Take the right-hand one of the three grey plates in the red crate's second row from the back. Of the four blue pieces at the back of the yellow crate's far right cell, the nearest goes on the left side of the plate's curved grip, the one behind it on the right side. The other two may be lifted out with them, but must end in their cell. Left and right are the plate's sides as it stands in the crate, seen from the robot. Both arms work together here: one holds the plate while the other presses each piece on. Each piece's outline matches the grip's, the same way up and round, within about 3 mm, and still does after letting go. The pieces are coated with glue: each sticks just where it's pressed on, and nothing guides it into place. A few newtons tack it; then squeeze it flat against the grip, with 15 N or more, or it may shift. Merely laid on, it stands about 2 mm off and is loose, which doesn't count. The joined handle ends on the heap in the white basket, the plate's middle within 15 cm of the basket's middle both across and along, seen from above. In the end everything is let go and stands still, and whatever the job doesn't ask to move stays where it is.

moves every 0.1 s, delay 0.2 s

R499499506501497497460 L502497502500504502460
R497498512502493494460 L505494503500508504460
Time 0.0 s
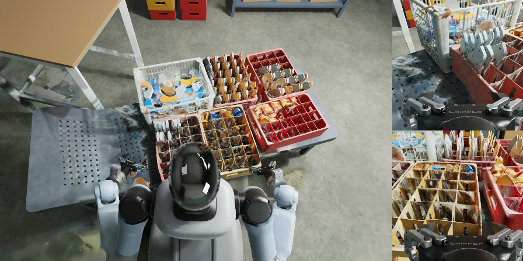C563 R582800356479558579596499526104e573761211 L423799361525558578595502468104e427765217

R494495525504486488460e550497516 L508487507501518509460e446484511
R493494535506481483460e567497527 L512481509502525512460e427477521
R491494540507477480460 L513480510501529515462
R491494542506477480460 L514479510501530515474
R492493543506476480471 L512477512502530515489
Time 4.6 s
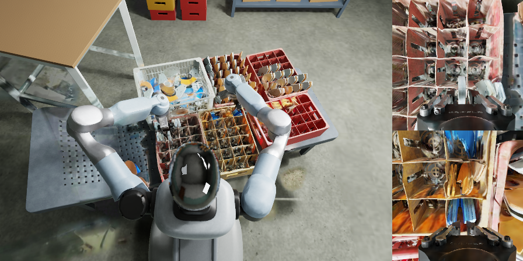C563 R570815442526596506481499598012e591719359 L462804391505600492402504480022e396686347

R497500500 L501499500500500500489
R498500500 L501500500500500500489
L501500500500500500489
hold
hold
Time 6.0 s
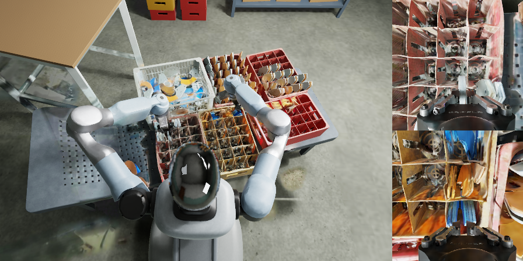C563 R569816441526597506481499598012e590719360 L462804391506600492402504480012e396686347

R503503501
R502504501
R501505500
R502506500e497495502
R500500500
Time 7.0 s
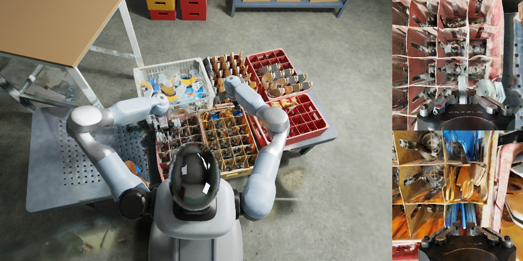C563 R569818442525597506481499598012e589716361 L462804391506600492402504480012e396686347

R500500501 L501500496504500500490
R499500502 L502500492508500501490
R500501502 L502499490509501502490
R499502501 L502498490508501502490
R501503500e496495502 L502497490507500501490
R503503499e497494502 L502497490507500501490
R508502498 L502492491506501501490
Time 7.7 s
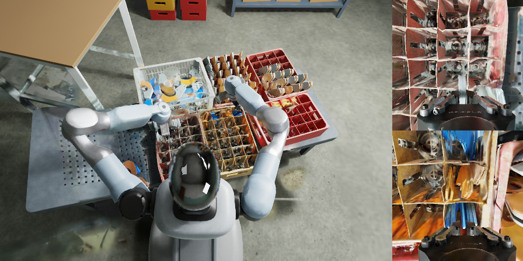C563 R569819442524597506481499598012e589716361 L463804388504600505402505480012e393684344

R507504497 L501488491506501502490
R505503497499500499489 L500482494506500502490
R502502498499500499489 L501478493505501501490
R500500500500500499494 L500472494505501500490
L500470494505500501490
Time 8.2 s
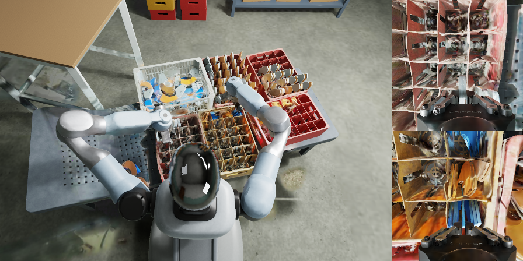C563 R571820441525597506481499598005e589715360 L464798385501599516402504480012e391681340

L501468494504500501490
Re496492502 L501468494503501500490
Re496491502 L501467492
L501466490
L501478494
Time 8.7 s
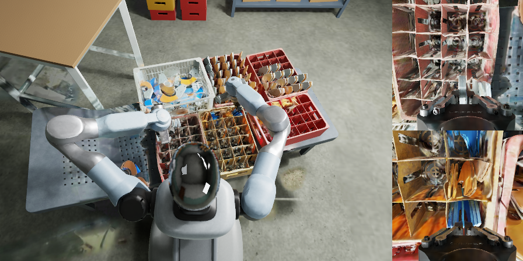C563 R571820441525597506482499598004e588714361 L463784382500598522402505480012e387676333

L501492499
hold
hold
hold
hold
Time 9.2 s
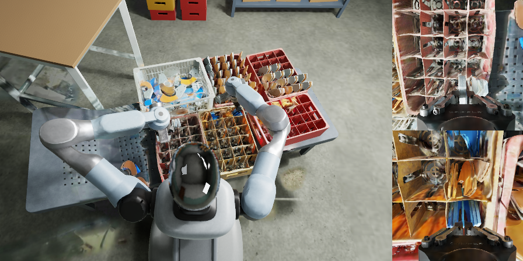C563 R571820441526597506481499598004e588713361 L464776380501597522402505480012e386673329

hold
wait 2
R500491500 L501496502503503499490
R500482500 L503493504505506498490
R500459501 L507486508510512495490
R500442501 L510480511514518492490
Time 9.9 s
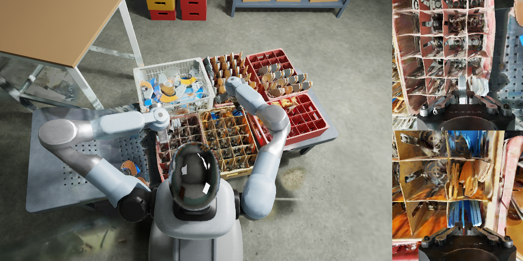C563 R571819441526596505481500598004e588711361 L464776380502597525402506483012e384674327

R499434502502497501497 L512476511516520491490
R496436500503494501497 L513475511517520491490
R493449496505484500497 L515478511515522493490
R489460494507475499497 L516481510512523495490
R485474487508466498497e532471471 L518486511508524499490
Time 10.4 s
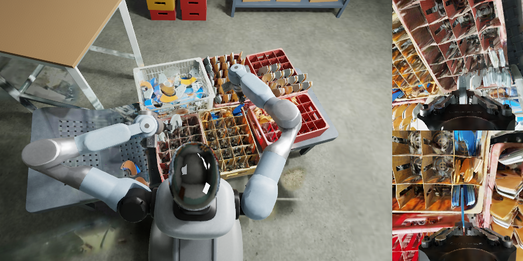C563 R571792440525596509474497597004e595697356 L470765387526586545404518521012e373683314

R483481485509461498497e536477466 L518490513506524502490
R483485481509459498497 L520492514504525506490
R482486481510459498497 L521494513503526508490e521474526
R481486481510459498497 L523494515503526508490e527465528
R481486481510459498497 L519495515503526509490
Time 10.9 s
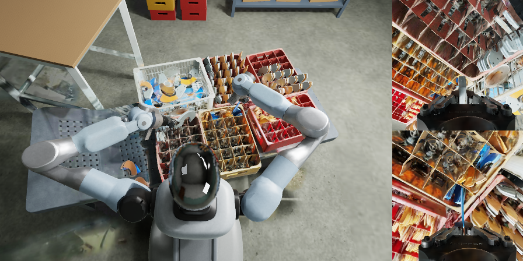C563 R565779436513591538422486560004e612687341 L481759391544582538424510565012e373685315

R483485482510460499497e535518459 L520495516503526509490
R484485482509460499497e532523461 L521494516502525509490e540466527
R483485483510460499497 L521494515502526509490e546463525
R484484484510461499497 L520493517504526509490
R484484482507462497497 L518494516503523508490
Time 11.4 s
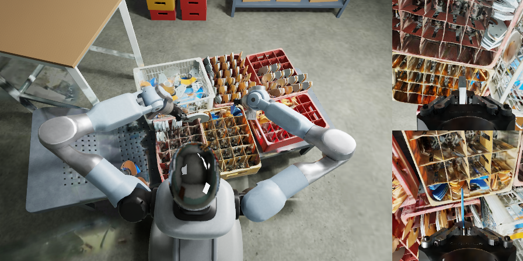C563 R557772428480583553402485487004e628691322 L493758395544588518465498594012e389669329

R484482483506462495497 L518495514502520506490e546474515
R483478484504463491497 L513496511502514504490e537477507
R482476483502463487497e484466515 L504497510502508504490
R478474482501463484497e473451524 L501498506501503501490
R480475482500464482497 L501499503
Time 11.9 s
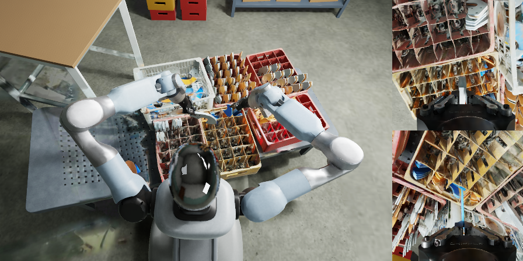C563 R546765417455582536435498424004e630691316 L501756400538592507501492600012e409656337

R482476485500468483497 Le507493497
R484478487501471485497 Le509491497
R489485492501481490497
R493490496501489494497e480477505
R498495500500495497497e488486501
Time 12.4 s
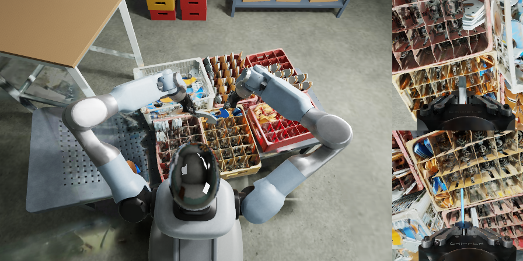C563 R536755407466593511491508401004e615671327 L502756401538592507502492600012e413654337

R500496502
R501498503
hold
hold
hold
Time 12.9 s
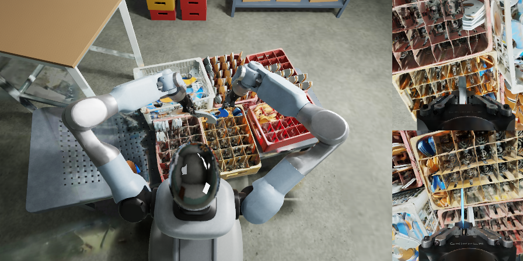C563 R535753406469595508498508400004e611666329 L502756401538592507502492600012e413654337

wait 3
R496501501
R492503501499500501497
R481508501497499501497
R474511503496499500497
R470512503496499500497e473494521
R471511504496500501497e473495520
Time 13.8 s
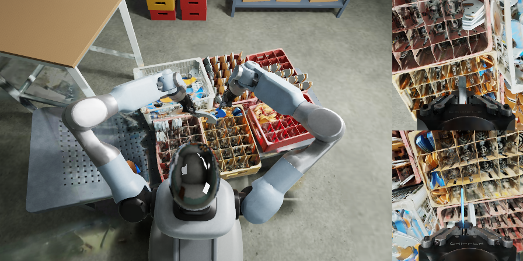C563 R530755407469595506499506400004e608666332 L502756401538592507502492600012e413653337

R482509504497500500497
R489507503
R495503499
R497501495
R499501493e495491496
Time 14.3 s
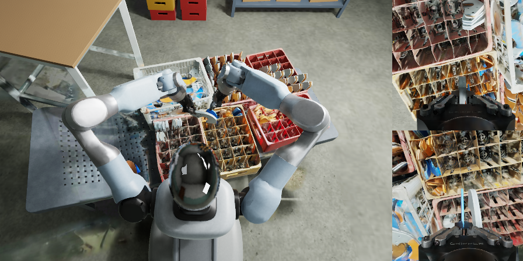C563 R520759408468595502499501400004e599664339 L502756401538592507502492600012e413653337

R499500494e494489496
R501500496
R500501497
hold
hold
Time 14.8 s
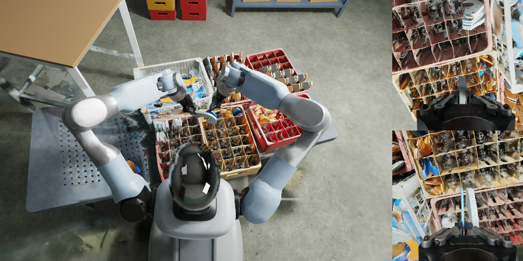C563 R519759407468595502499501400004e598662338 L502756401538592507502492600012e413653337

hold
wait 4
R500500499499500500497
R501501498498500499497
hold
R501501499
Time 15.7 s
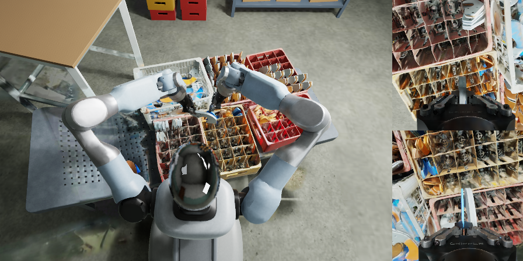C563 R519760406468595501499501400004e597662338 L502756401538592507502492600012e413653337

R501501497e497493496 Le507494498
R501501495e497492495 Le508493497
R501501494
R500501492
R500501493
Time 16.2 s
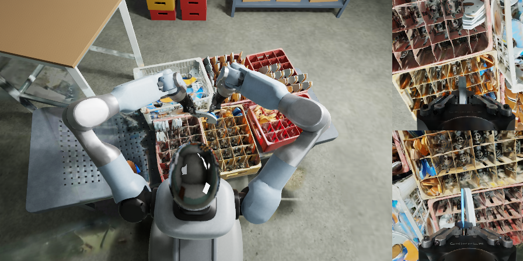C563 R519760405469595500499500400004e596660338 L502755401538592507503492600012e414652336

R501501495
R500501496
R500501497 L499500502
R500501497
R500501497
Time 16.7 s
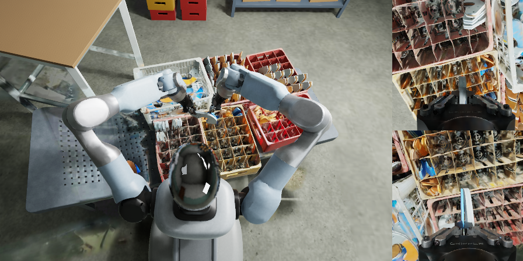C563 R519760404469595501499501400004e596659337 L502756401538592506503492600012e415652336

R500501497
R500501497
R500501498
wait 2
R500500500500500501514
R500500502500500501507
R502495503
R503491502
R504485501e495489493
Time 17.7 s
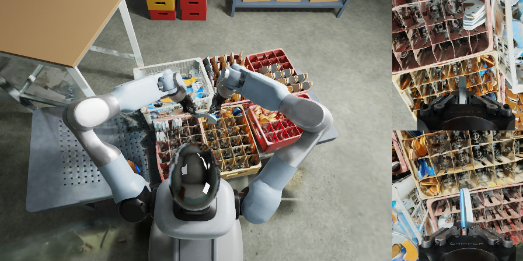C563 R519760404468595500499500400009e597659336 L502756401538592506503492600012e415652336

R505482501e495487491
R505486500506501499539
R504490499512502499539 L502500496
R504499494508501500530 L502500496
R504504494503500500511 L501500497
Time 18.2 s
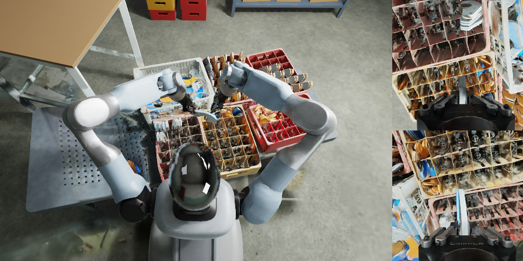C563 R521754403468595504498504400027e597656332 L501755402538592508502491600012e415652336

R504510501e499498499 L501500498
R504514505e496499502 L501500498
R503522506
R501529506
R499528505
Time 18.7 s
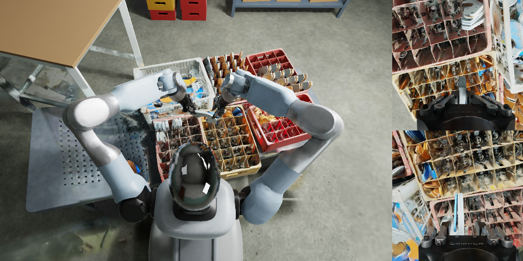C563 R523759401468594508497508400045e600655329 L502755401538592507502492600012e415652336

R497522505
R497514505
R498509504
R499503505502499500460
R499500505502499500460
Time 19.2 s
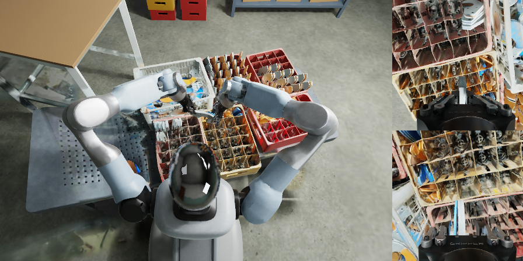C563 R522770401468595508497507400045e600659334 L502755401538592507502492600012e415652336

R500499505502500500464
R499499503501500500483 L499500502
R499499503501500500485 L499500502
R500499502500500500485
R500499502500500500485
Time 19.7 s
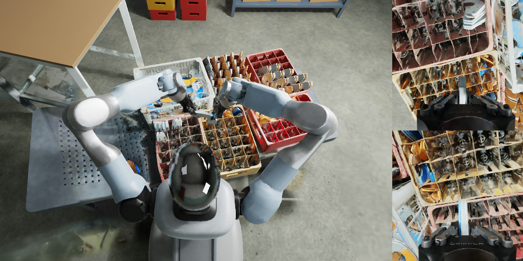C563 R522770402468594509498508400016e599660334 L502755401538592506502492600012e415652336

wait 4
R500500501500500500515
R500500500500500500515
R500500500500500500513
R500500500501500500505
hold
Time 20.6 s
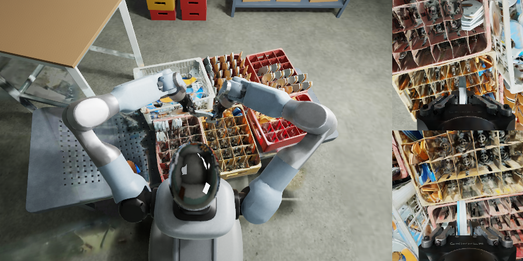C563 R522770402468594508498508400026e599660335 L501755401538592507502491600012e415652336

hold
hold
R503491500
R506483499
R515478504500506502500
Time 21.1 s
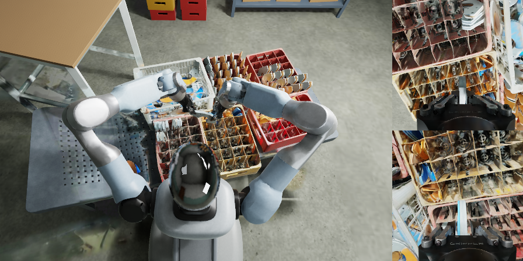C563 R522770402468594509498508400028e600660334 L502755401538592507502491600012e415652336

R522479509500513505500
R530493518500523510500
R533506524501529513500
R537520525500533514500e534526482
R536526525499534516500e530528484
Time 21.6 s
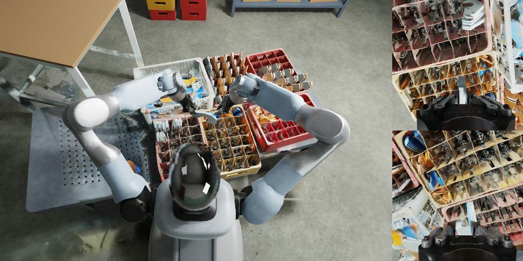C563 R529761406463591516479508403028e608660327 L502755401538592507502492600012e415652336

R535529524499535514500
R532529523498536512500
R523526518496536509482
R518524517494536507482
R512522513492536504486
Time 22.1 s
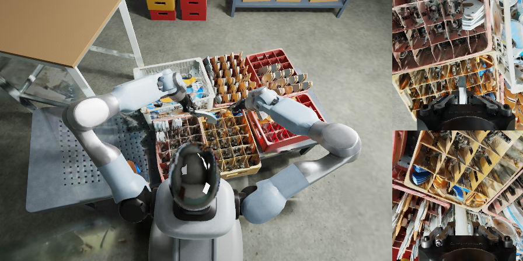C563 R547772421459581542424496435028e623675319 L502755401538592507502492600012e415652336

R510522512491537501495
R507521512491536501500
R509522513491536501500e477508535
R512521515491537501500e476514536
R510521516491537502500
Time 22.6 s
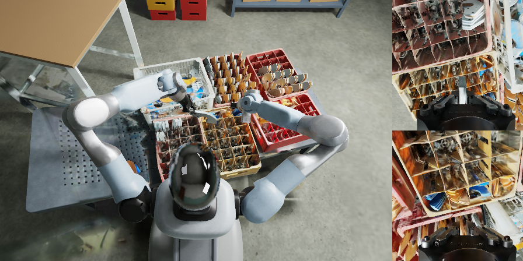C563 R555783429486585551401484500013e617676329 L502755401538592507502492600012e415652336

R511520517491538501500
R512520517491538501500
R512519518492538501500e469528533
R514519518492539501500e469533531
R512524516492536502500
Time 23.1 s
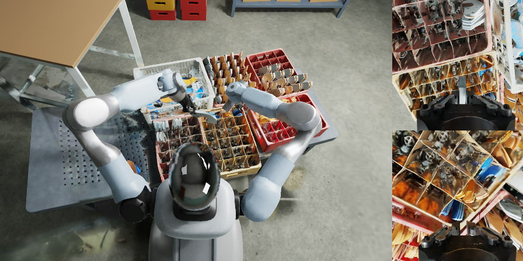C563 R561794436516593532429489570013e601684349 L502755401538592507502492600012e415652336

R513527517493533501500
R515531514495525501500
R514532511497517501500
R512526505498509500500
R506520502500503499500
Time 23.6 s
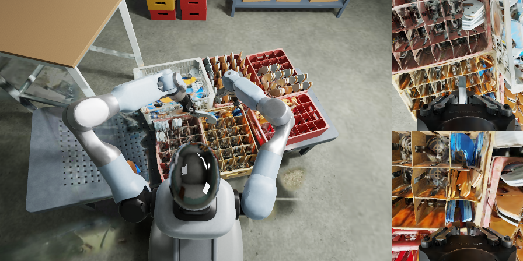C563 R566807442525596508476498597013e586699361 L502755401538592507502492600012e415652336

R502510501
R501504499
hold
hold
R501503500
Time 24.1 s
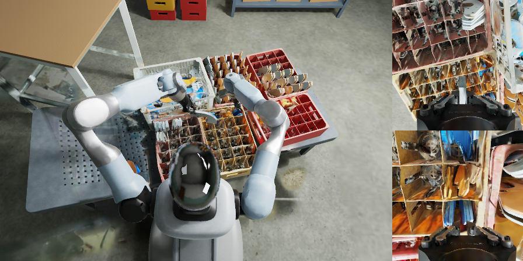C563 R569814443526596507481498598013e584705362 L502755401538592507502492600012e415652336

R502506500499500500500
R502507499
R502505499
R502504500
R502505500
R501506500
R501505499
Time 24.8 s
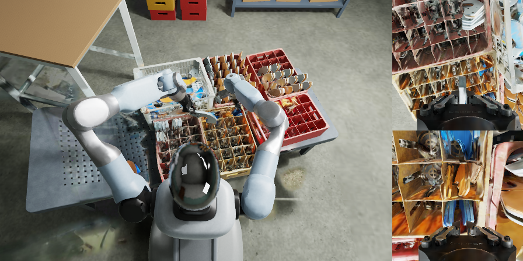C563 R569816443525597506481499598013e583706363 L502755401538592507502492600012e415652336

R501505499
R501505500
R502506500
R500500500
R500500500
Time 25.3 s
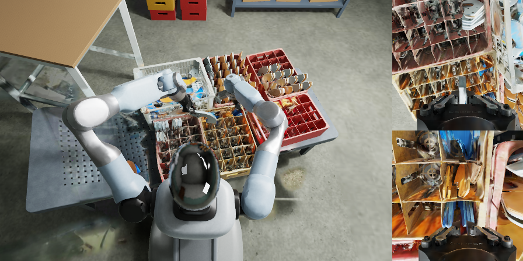C563 R569817444525597506481499598012e583707363 L502755401538592507502492600012e415652336

hold
hold
hold
hold
R500501500
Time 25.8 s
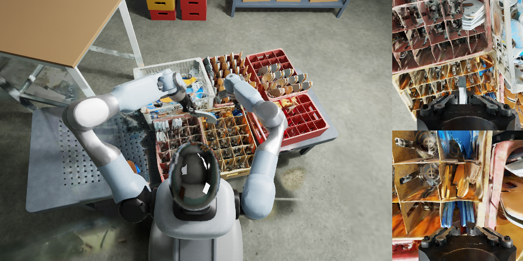C563 R569817444526597506481499598012e583708363 L502755401538592507502492600012e415652336

R500500501
R500501501
R500502500
R501504499
R503505499
R504507497
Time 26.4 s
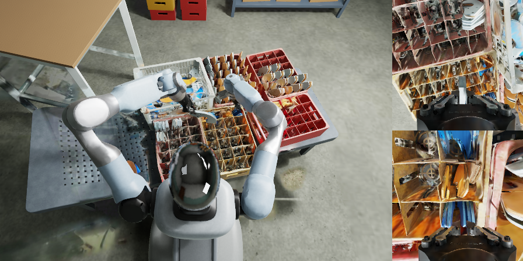C563 R569818444526596506481499598012e582708363 L502755401538592507502492600012e415652336

R505507496
R504505496500500500488
R502502498500500500488
R501500500500500500494
hold
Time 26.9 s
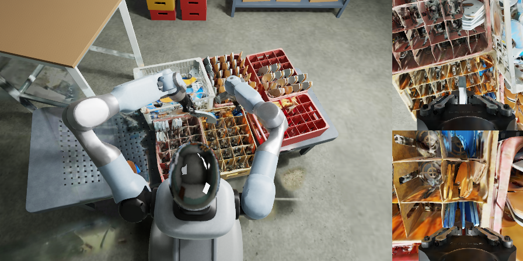C563 R571820443525597506481499598006e583709363 L502755401538592507502492600012e415652336

hold
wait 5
R501491500
R501481500
R500458501
R500441501
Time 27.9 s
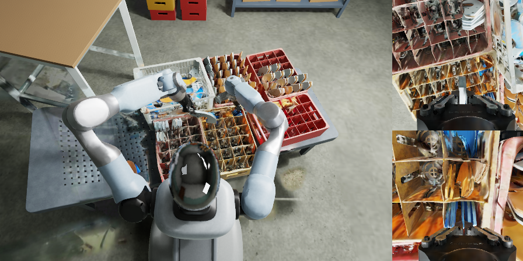C563 R571820442525597505481500598004e584709363 L502755401538592507502492600012e415652336

R499433502502496500497
R496437499502493500497
R491450494504484500497
R488461492507475499497
R483475485508466499497
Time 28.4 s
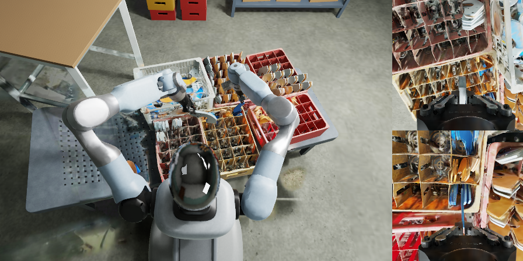C563 R571791442526596509474497596004e591692357 L502755401538592507502492600012e415652336

R480483481509460498497
R480487477509458498497
R479487477509458498497
R480487477509459498497e542506460
R481488477509460498497e541514460
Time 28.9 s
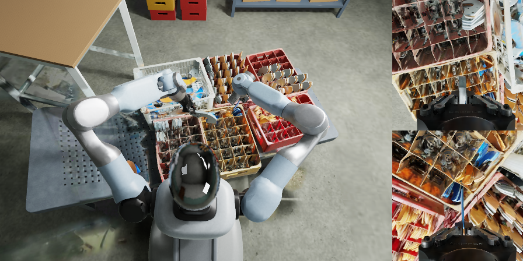C563 R565779438513591539421485560004e609681341 L502755401538592507502492600012e415652336

R479487479509459499497
R479485479509459499497
R482485480509460499497
R483487480509461499497
R483485477508461497497
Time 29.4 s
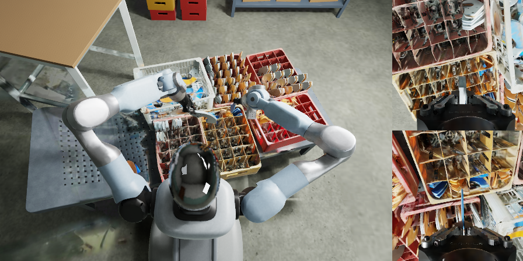C563 R557772429480582553402485486004e626686322 L502755401538592507502492600012e415652336

R481483475506461495497
R479480470503462491497
R479478466501463487497
R475477462500463484497
R474477460500463482497e472450513
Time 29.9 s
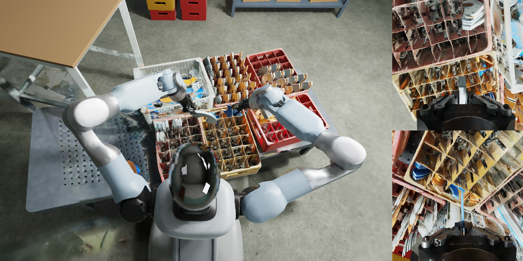C563 R547765415455582536436498424004e630686314 L502755401538592507502492600012e415652336

R476479463500467484497e468448511
R481482467500470485497
R488489477500480489497
R491492486500488494497
R496496492500494497497
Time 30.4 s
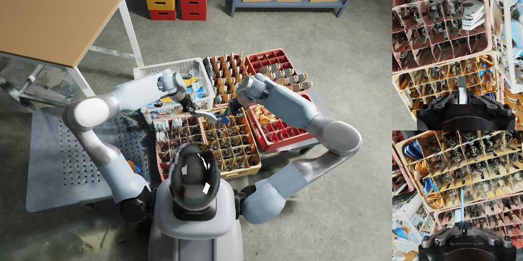C563 R536755397466593511490509401004e618667319 L502755401538592507502492600012e415652336

R498499497e493491499
R498500498e495493499
R499500498
R499500498
R499500498
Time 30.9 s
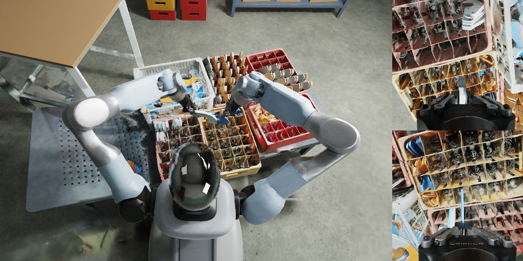C563 R535754394469595509498509400004e615662320 L502755401538592507502492600012e415652336

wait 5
R495502500
R491504500501501500497
R482509500503501500497
R474512499504501500497e488492508
R470514497504501500497e483488510
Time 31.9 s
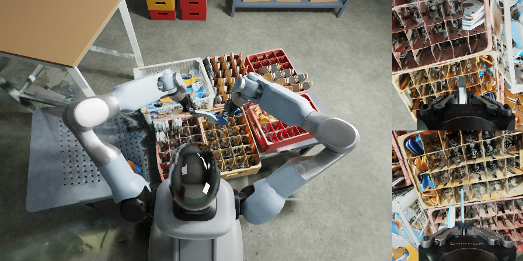C563 R533754394469595510498510400004e614662321 L502755401538592507502492600012e415652336

R473514497505501499497
R481511497503501499497
R485508497
R493503502e485485501
R497500505e483482497
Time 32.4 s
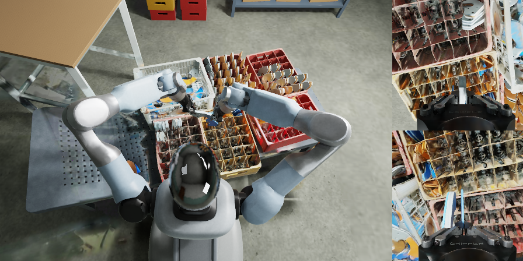C563 R520761394470594518495517402004e608659325 L502755401538592507502492600012e415652336

R503498509
R503498509
R501499505
R501500503e495494498
Re495494497
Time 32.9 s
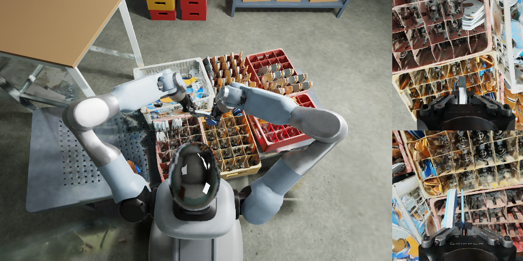C563 R519761395470594518495517402004e603655326 L502755401538592507502492600012e415652336

R502499502
R501499502
R500499502
hold
hold
hold
